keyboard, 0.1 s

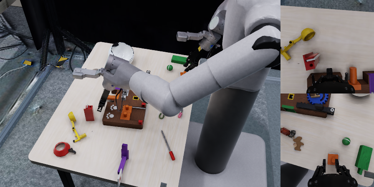R 228 905 1046, -48 88 -1, -4 -1 100, 27. L -173 935 824, -34 94 5, 14 0 99, 0. Camera 984, 0 72 69, 100 0 0

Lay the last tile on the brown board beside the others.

R> d3 f1 w2 x1
